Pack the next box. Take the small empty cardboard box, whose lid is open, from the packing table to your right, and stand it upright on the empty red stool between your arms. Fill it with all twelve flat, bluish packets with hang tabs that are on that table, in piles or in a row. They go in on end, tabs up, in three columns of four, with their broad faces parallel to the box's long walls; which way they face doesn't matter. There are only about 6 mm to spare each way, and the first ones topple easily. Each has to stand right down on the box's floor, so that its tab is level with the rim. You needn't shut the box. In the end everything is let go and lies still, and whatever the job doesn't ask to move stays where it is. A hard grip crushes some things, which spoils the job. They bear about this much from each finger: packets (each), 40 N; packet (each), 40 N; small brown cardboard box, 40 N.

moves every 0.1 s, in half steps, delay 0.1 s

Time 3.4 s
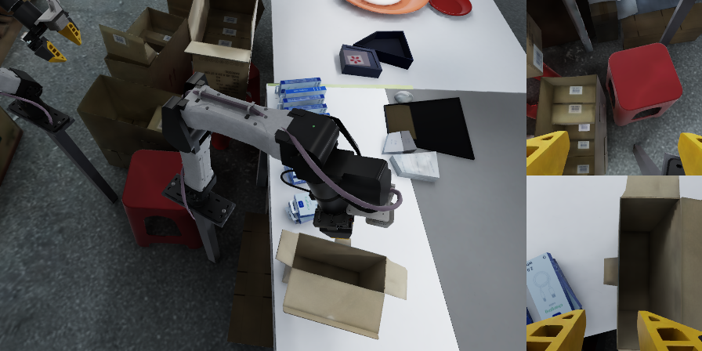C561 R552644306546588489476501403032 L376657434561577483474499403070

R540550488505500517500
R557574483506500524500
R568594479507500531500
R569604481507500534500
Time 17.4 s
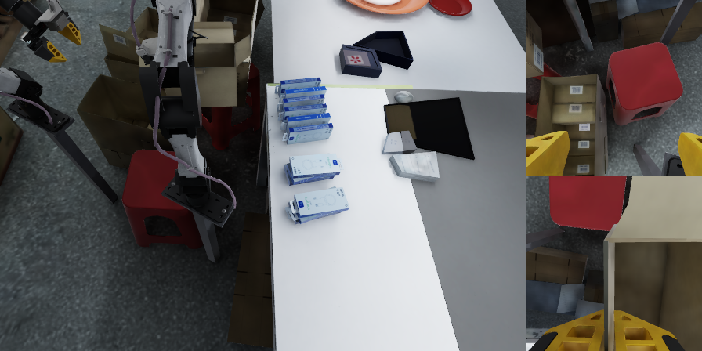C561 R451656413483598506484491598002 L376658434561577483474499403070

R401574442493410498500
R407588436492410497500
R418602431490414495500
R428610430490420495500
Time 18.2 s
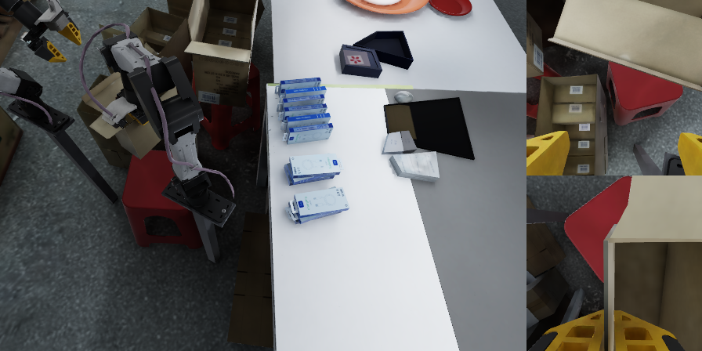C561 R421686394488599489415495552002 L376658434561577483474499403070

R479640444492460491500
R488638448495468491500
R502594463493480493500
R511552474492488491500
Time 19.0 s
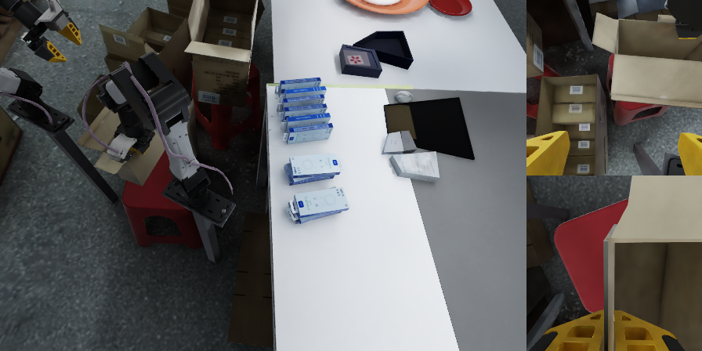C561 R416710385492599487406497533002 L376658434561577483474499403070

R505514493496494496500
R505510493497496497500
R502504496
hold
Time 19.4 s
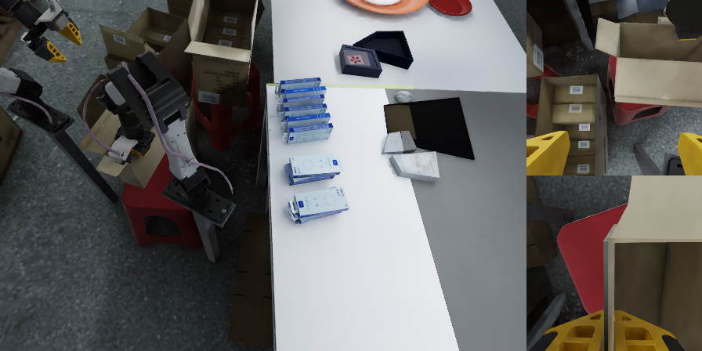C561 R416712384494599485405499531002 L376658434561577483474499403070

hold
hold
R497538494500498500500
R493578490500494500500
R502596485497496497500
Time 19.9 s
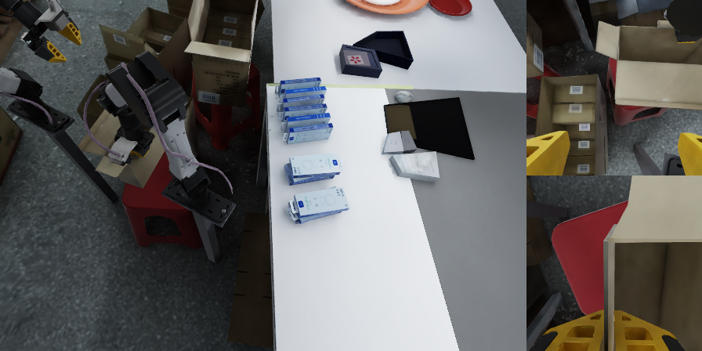C561 R415713385493599487405497530002 L376658434561577483474499403070

R511592482495496494500
R508562490
R505542493
R503518497
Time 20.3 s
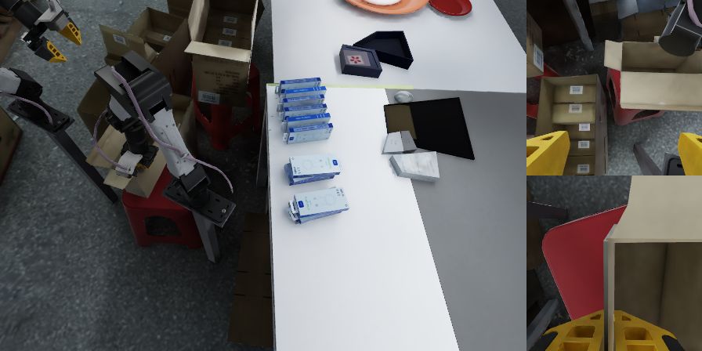C561 R415730383494599485404499528002 L376658434561577483474499403070

R501508499
hold
hold
R496512498501500501500
R493524498
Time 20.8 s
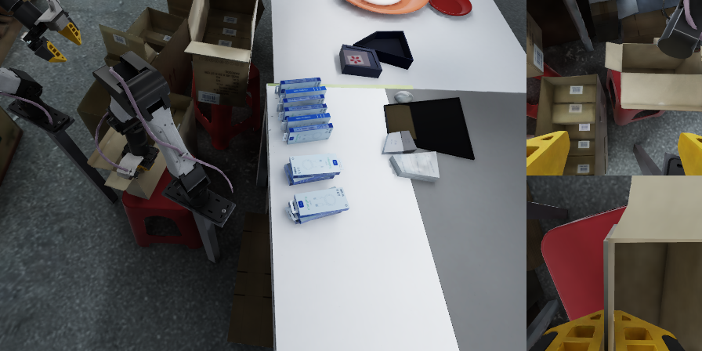C561 R415731383494599485404498527002 L376658434561577483474499403070

R496532496499498501500
R499534493
R500528494
R500522494
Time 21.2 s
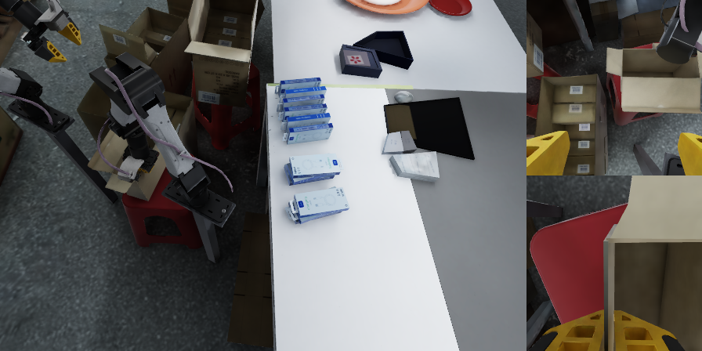C561 R414736383493599486404497526002 L376658434561577483474499403070

R500512494
R500506494
hold
hold
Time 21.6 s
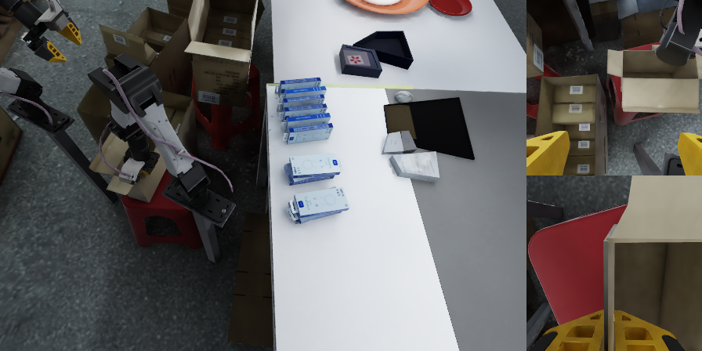C561 R414739383494599486404498526002 L376658434561577483474499403070

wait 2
R499500499499500501526
R499500499499500501526
R500500497499500501513
hold
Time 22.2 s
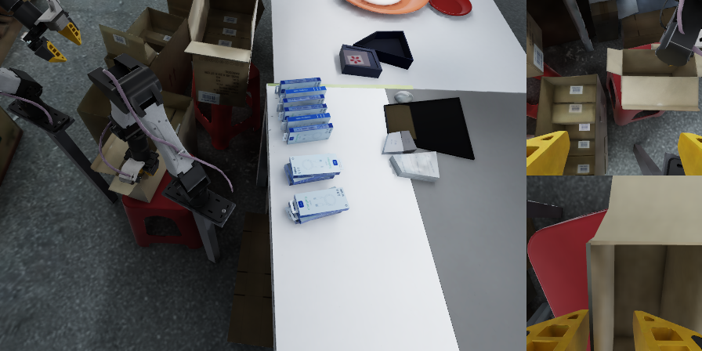C561 R414739383494599486404498526027 L376658434561577483474499403070

hold
hold
R499484499
R500470500
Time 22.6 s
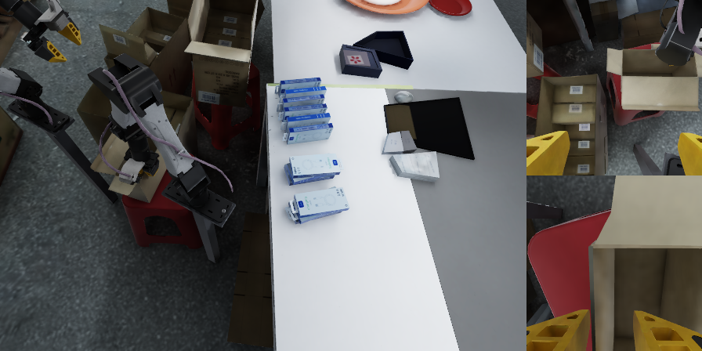C561 R414739382493599485404497526027 L376658434561577483474499403070

R499438501
R491410508505502506500
R482374522508506509500
R479354530508512509500
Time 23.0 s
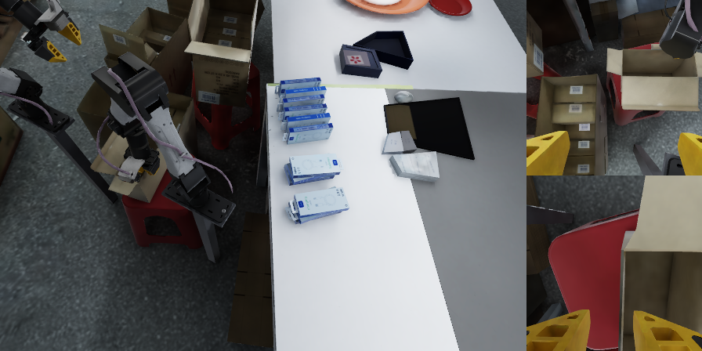C561 R417730379497598482403502526027 L376658434561577483474499403070

R483352570512542508500
R492362602515570508500
R520402625514600501500
R539436632513614496500
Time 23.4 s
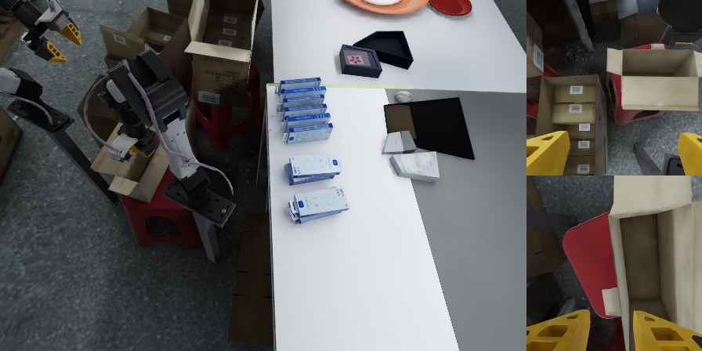C561 R418710388494598484411501545027 L376658434561577483474499403070

R559456630510622493500
R574462625508626490500
R589468619503626489500
R598468614503628489500
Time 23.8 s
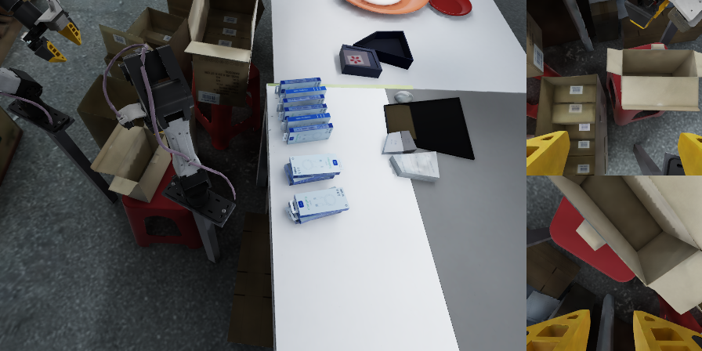C561 R427703407488599493453501588027 L376658434561577483474499403070

R611468607503628489500
R620468599503628489500
R633468590502630490500
R639468581502630490500
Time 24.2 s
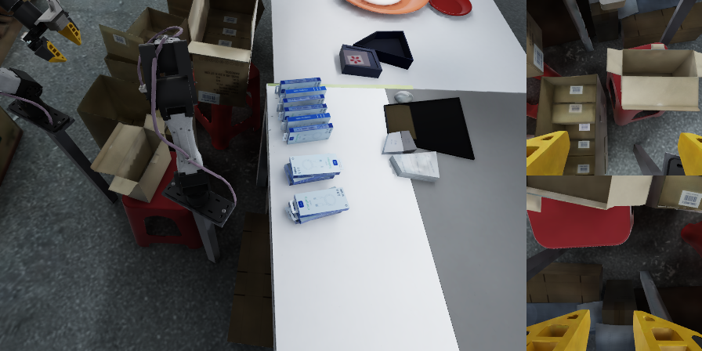C561 R445700422489599499516502599027 L376658434561577483474499403070

R647468569503630492500
R652468559505628490500
R661468543503628492500
R667466535503628492500
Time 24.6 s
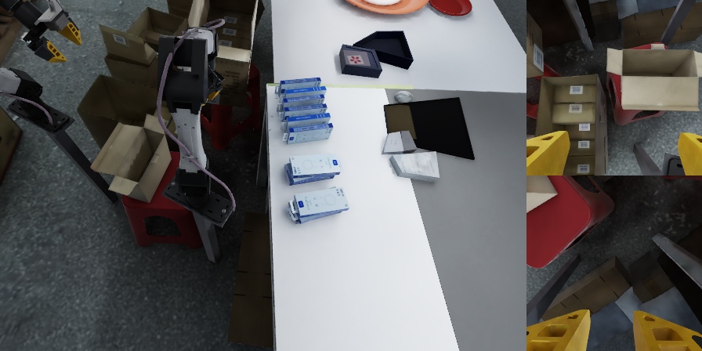C561 R465698432492600504567502574027 L376658434561577483474499403070

R672466519505630490500
R674466509505630490500
R675466490506630492500
R678468478506630492500
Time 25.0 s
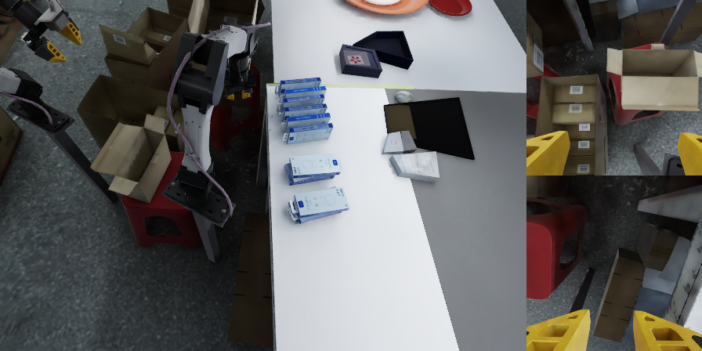C561 R491695435497600508598501518027 L376658434561577483474499403070

R677468460506630492500
R676468450505630490500
R670466431505628490500
R666466421506628489500
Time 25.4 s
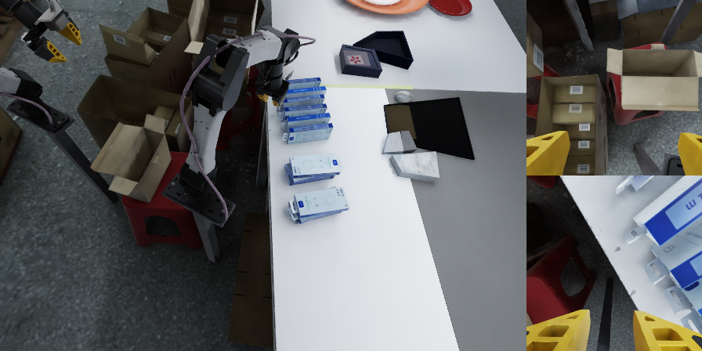C561 R522691428505599510585501447027 L376658434561577483474499403070

R649468421506618489500
R635470423503608489500
R600474441502582490500
R574478457502562490500
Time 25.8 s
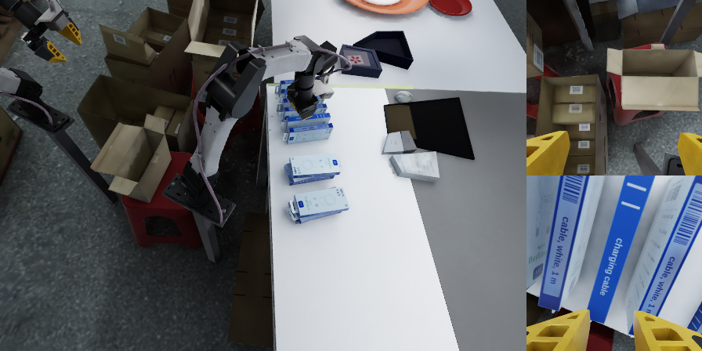C561 R545689415511599507542502409027 L376658434561577483474499403070

R545480475500538492500
R530480486500524492500
R523482490498514491500
R522482491498512491500
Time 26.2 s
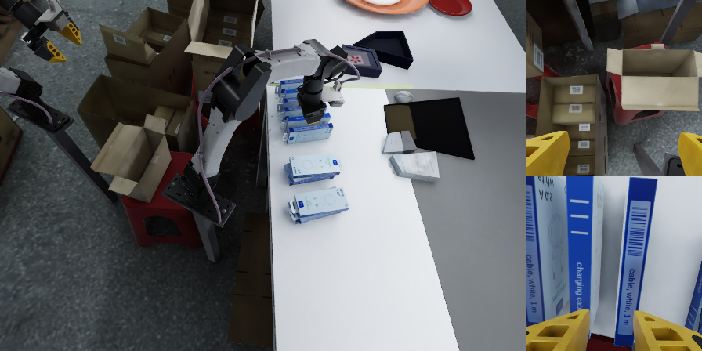C561 R549688412512599507526503404027 L376658434561577483474499403070

R522482491498510491500
R522482491498510491500
R519486491496508493500
R513492494497504494500
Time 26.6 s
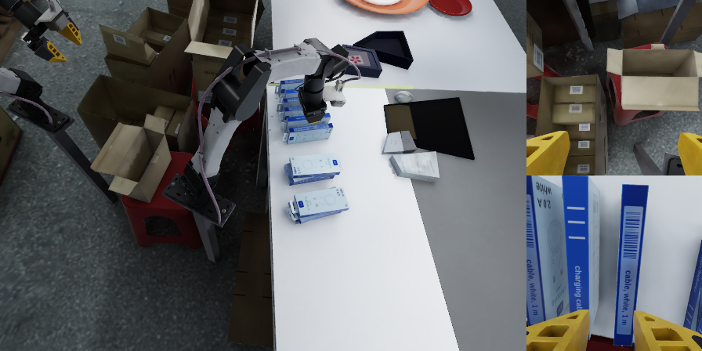C561 R551687411514599506523502403027 L376658434561577483474499403070

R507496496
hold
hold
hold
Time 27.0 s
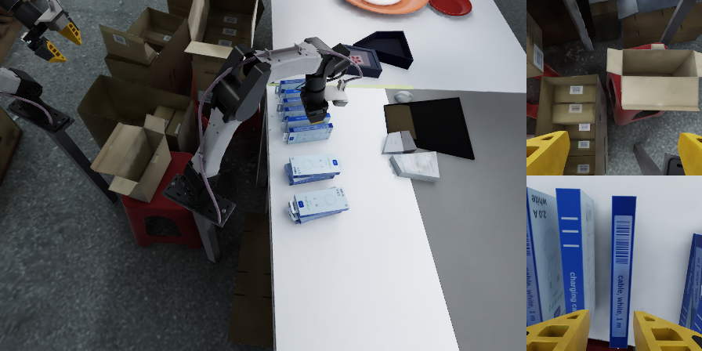C561 R552686410516599504522501402027 L376658434561577483474499403070

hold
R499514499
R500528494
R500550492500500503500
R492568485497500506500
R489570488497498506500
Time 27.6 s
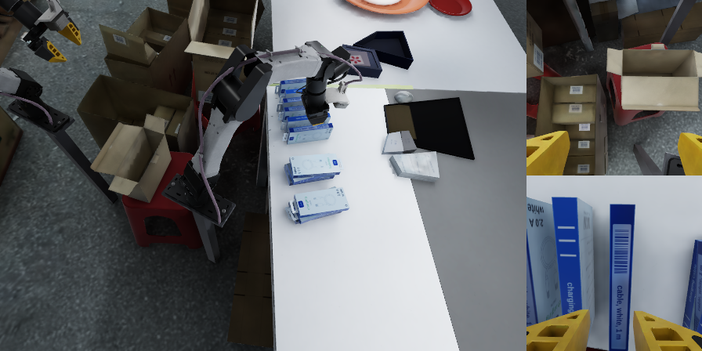C561 R554688411518598506521502402027 L376658434561577483474499403070

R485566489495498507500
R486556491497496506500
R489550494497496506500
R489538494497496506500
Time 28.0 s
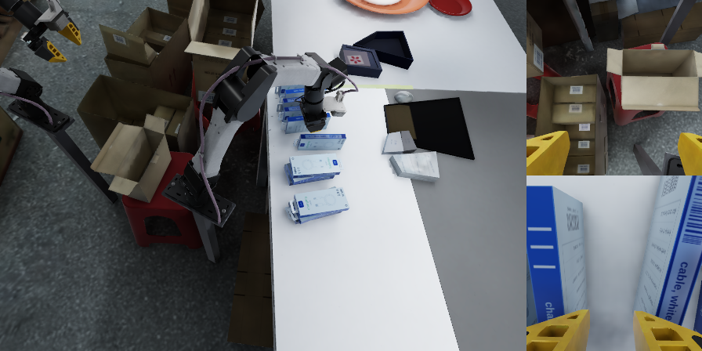C561 R554696410518598505520501402027 L376658434561577483474499403070

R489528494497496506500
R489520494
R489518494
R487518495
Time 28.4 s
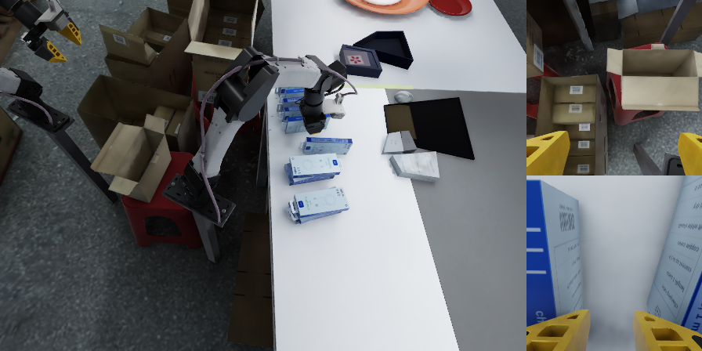C561 R554699410517598505520501402027 L376658434561577483474499403070

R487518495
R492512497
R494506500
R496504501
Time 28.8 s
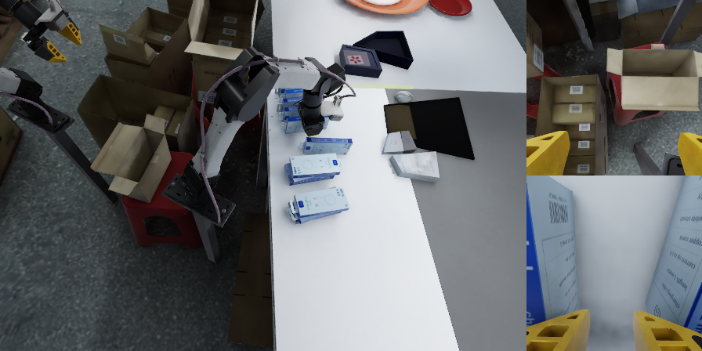C561 R553701409516599504521500402027 L376658434561577483474499403070

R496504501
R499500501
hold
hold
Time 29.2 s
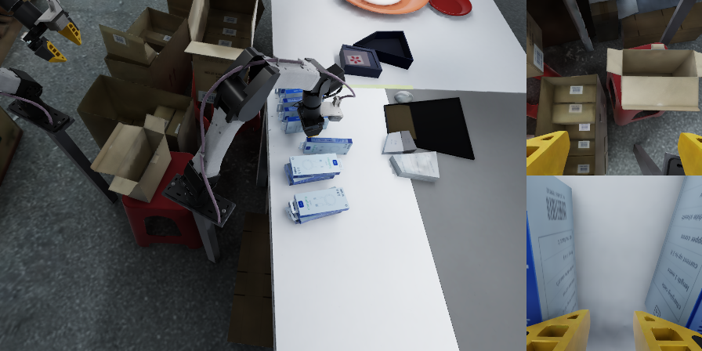C561 R552701408515599503522500402027 L376658434561577483474499403070

R500486503
R500472503
R506446500501502499500
R517418501504504496500
R547422487506512492500
R569440469508520490500
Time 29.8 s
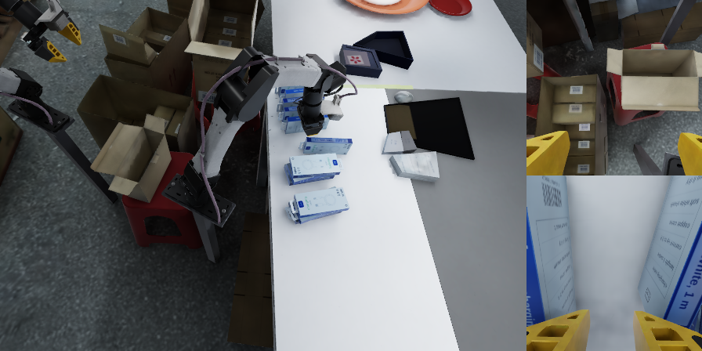C561 R551698407512599501522498402027 L376658434561577483474499403070

R577464454506526492500
R576482450503528494500
R554508464500520497510
R536524480500514497510
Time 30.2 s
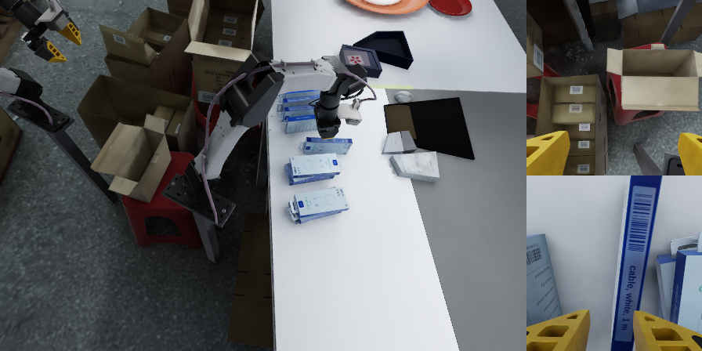C561 R562692400516599503510501401027 L376658434561577483474499403070

R519530494500510497505
R510536499500508497500
R500540494499506501500
R496540493497506503500
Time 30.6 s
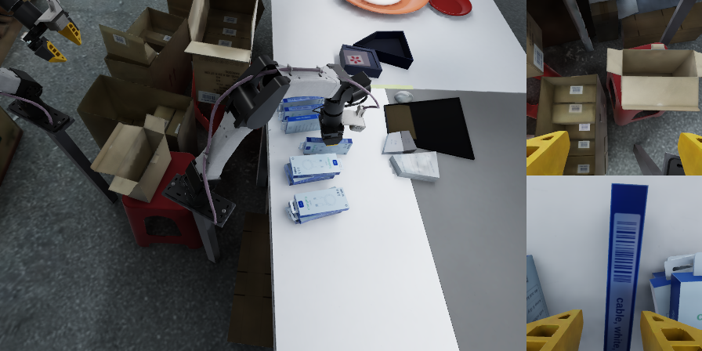C561 R567697398518598503507502400036 L376658434561577483474499403070

R497526494497506503500
R499514493499506501500
R502506496
R500504494
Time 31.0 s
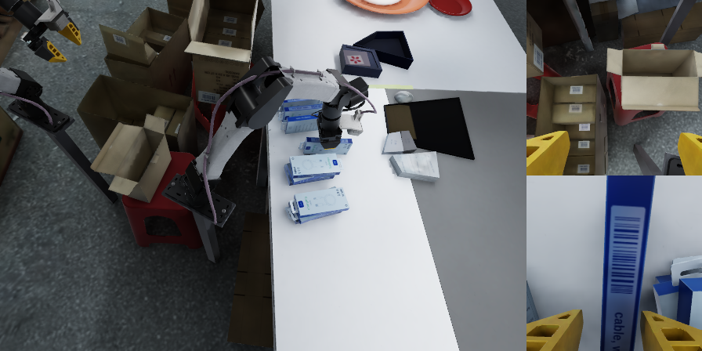C561 R566701398516599502507501400036 L376658434561577483474499403070

R500504494
R500504494
R502502496
hold
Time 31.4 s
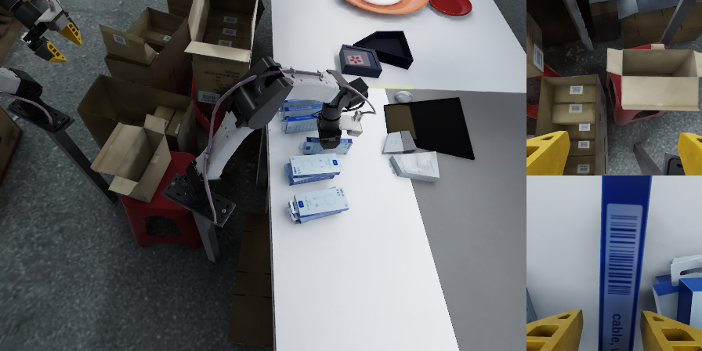C561 R566701398516599502505501400036 L376658434561577483474499403070

hold
hold
R501500499499500501495 L513500496493494501500
R501500499499500501495 L526502493489486502500
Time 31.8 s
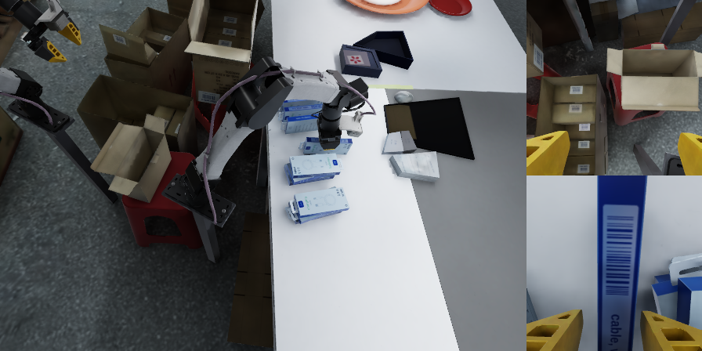C561 R566701398516599502504502400036 L376657434561577483474499403070

R501500499497500500490 L557504483473468506500
R501496499499500499490 L578512475457448512500
R503494500499500499490 L595522468440428520500
R501494501500500500490 L603532468428412528500
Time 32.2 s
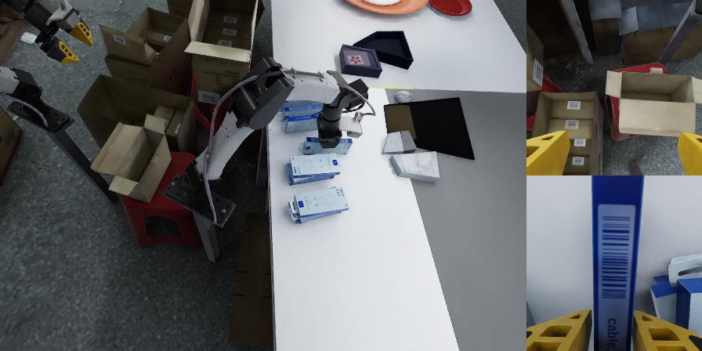C561 R566702397516599501504501400023 L388655431566573482481493402070

R501480501500500500491 L610538473424404532500
R503466503501498499494 L610536478424400532500
R491432505503500497495 L613526481426398529500
R476404506503500497495 L620510480431400522500
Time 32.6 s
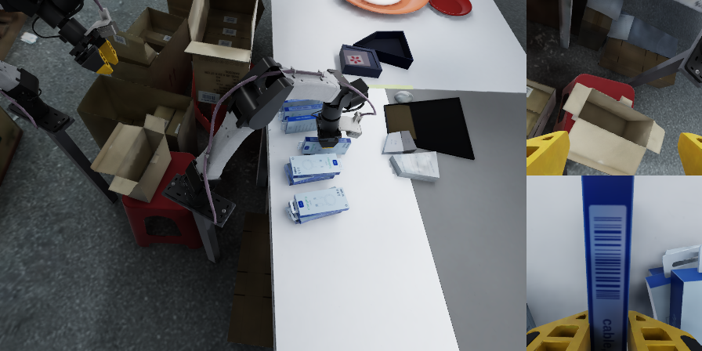C561 R565701397514599500504499400018 L406660424564574479514463408069

R433386510507502499505 L628498480434400517500
R403370515511504498500 L628498480436402515500
R366382525514504503500 L621498484438406516500
R340414529512506516500 L614498485443412514500
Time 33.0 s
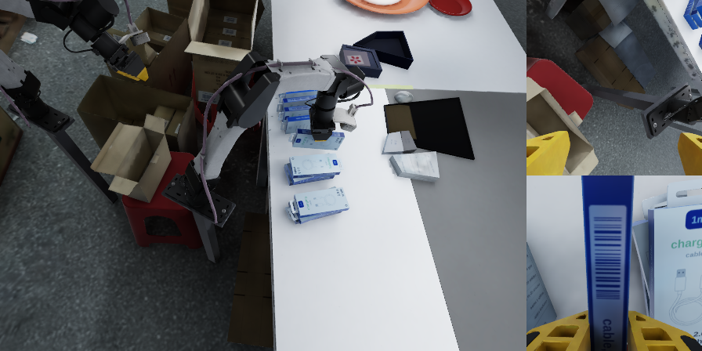C561 R556690394508600497502497400018 L426663418563575481553440440069

R329456535511510530500 L590494491456428508500
R326478537511514539500 L567492496469444504500
R323488540514518545500 L538490503482462501500
R320488543515520546500 L527488505492476500500
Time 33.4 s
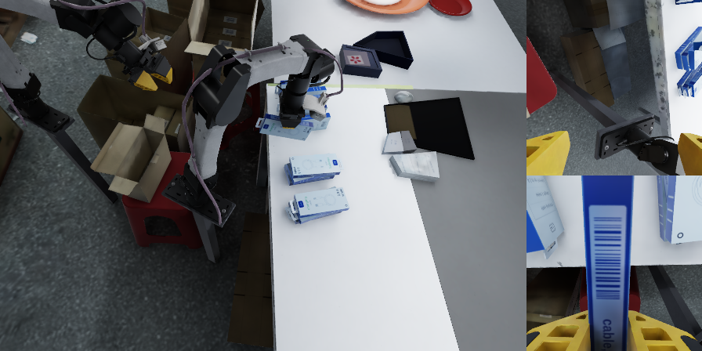C561 R527681398492600497500497400018 L441665415563576485573435480069

R317486545516520547500 L517488506497486497500
R312486547516522550500 L515490505500490497500
R311486542513522553500 L513492505501494499500
R310484541513524556500 L513492505503494497500
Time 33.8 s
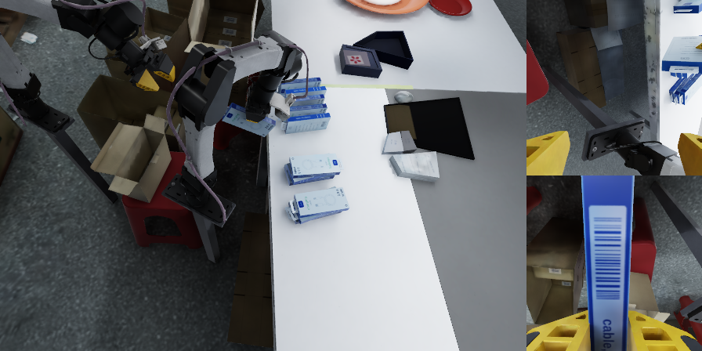C561 R503682404472596500495499400018 L442665415564576486574435486069

R327482539512522552500 L510494505
R344480537512522549500 L506498503
R381480527509518540500 L506498503
R409480518508516533500 L504498502
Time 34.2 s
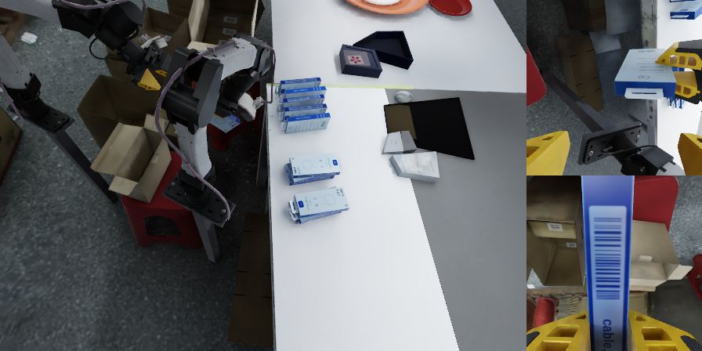C561 R476682409451587505489499401018 L443664415565575488574434488069

R444480513507512523500
R463480507506508516500
R476482503507504510500
R480484502507502507500
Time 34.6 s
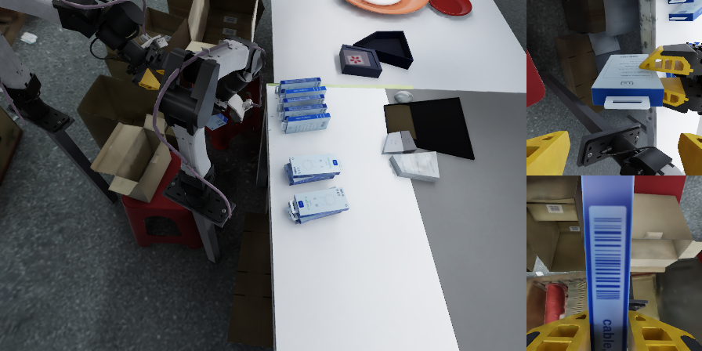C561 R468682411442581508482497402018 L443664416565575489574434488069

R480484502508500506500
R480484502508500506500
R484486501508500506500
R492492500504500504500
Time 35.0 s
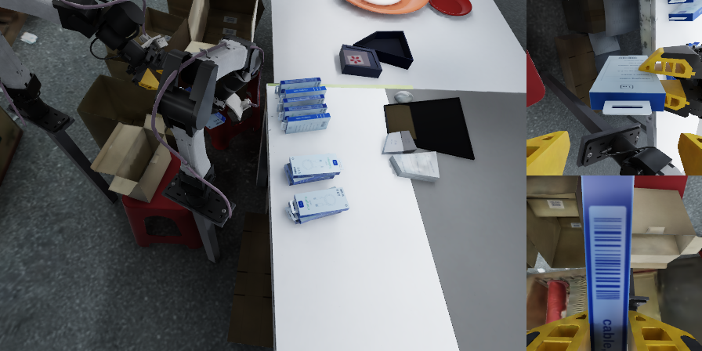C561 R466680411441580510482498402018 L443664416565575489574434488069

R496498501
hold
hold
hold
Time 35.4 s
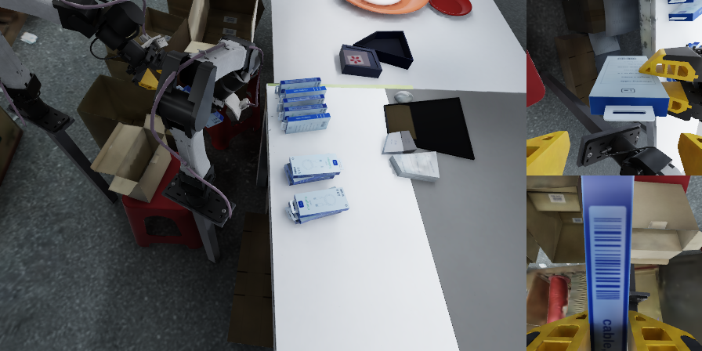C561 R465680411440579511481500402018 L443664416565575489574434488069

hold
L507504496
L513510494497502497500
L523522490494504497500
L529536487493504498500
L522542488496504504500
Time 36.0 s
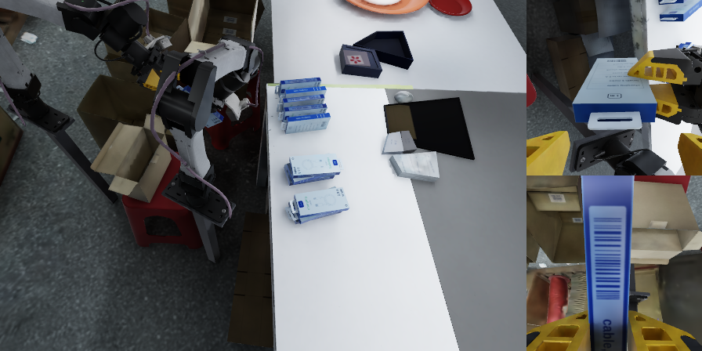C561 R465680411439579511481500402018 L448664415568572488571431487069

L512542489497502506500
L502524493
L497512494
L492512497
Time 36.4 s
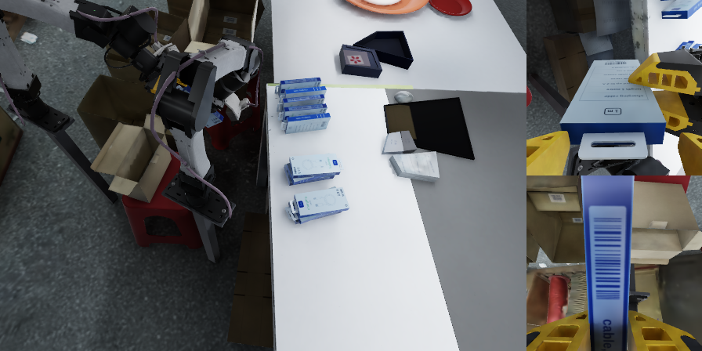C561 R465680411439579511481500402018 L451668414568572487571431487069

L492512497
L493512498
L493512498
L493512498498500504495
L493512498498500504495
L493512498498500504490
L493512498498502504490
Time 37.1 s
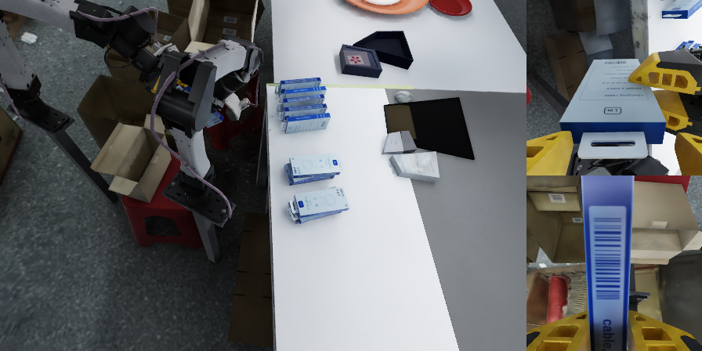C561 R465680411439579511481500402018 L451668414568572487571431488063

L494510500500502503490
L496508501500500503490
L497506503501500501490
L499502501500500500490
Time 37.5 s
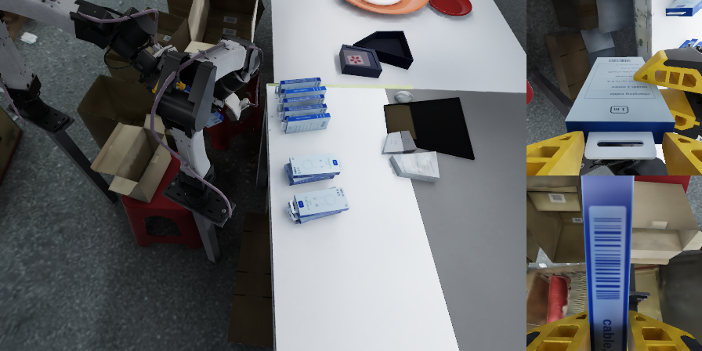C561 R465680411439579511481500402018 L450669413567573486572432488048

L499502501500500500490
L499500501500500500491
L500500503500500500493
L500500503500500500495
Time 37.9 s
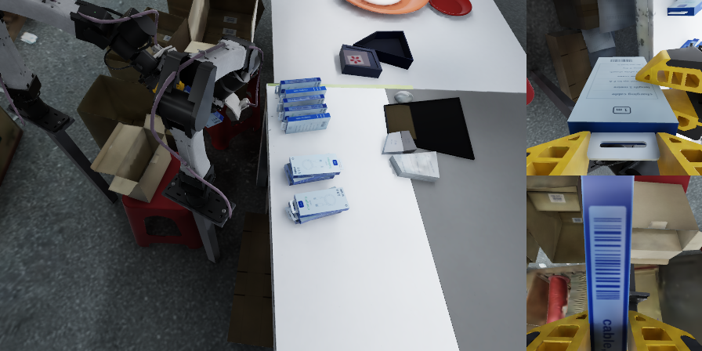C561 R465680411440579511482500402018 L450670413567573486572432488040

L500498503500500500495
L500500500500500500505
hold
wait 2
R501500499500500500532
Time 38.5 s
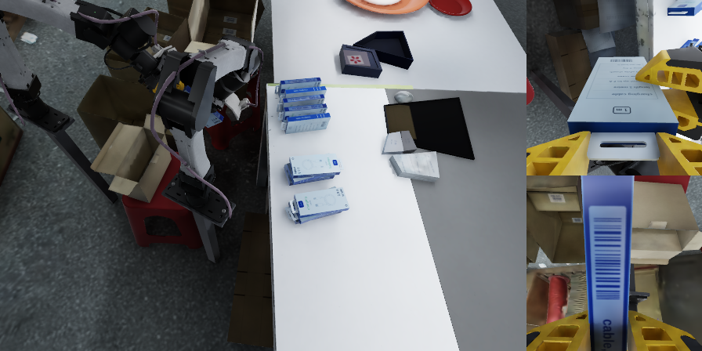C561 R465680411439579511482499402018 L450670413567573486572432488040

R501500499500500500532
R501500499501500499517
hold
hold
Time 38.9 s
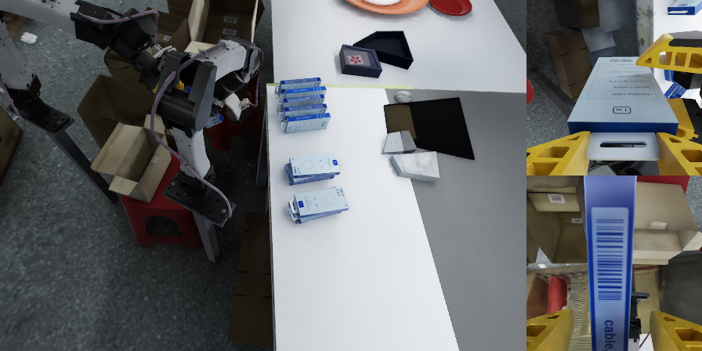C561 R465680411440579511482499402048 L450670413567573485572432488040

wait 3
R507488499 L494500497504506502500
R514478498 L489500491507514505500
R542464505505496493500 L474504478517532509500
R573452515509496486500 L466500463522548510500
R613476541518488470500 L456492443531572510500
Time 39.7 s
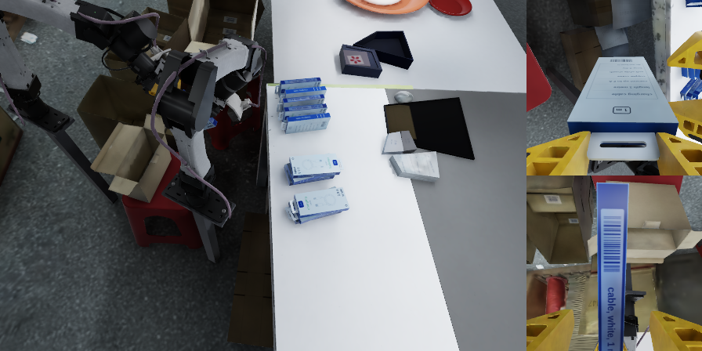C561 R468677410440579510482498402048 L445674413559579484576439479040

R636508552520480457500 L452482430536588510500
R652526548516476450495 L453478424538600509500
R661528543512474445495 L455484424541604509500
R668524533508474444490 L452490427541606509500
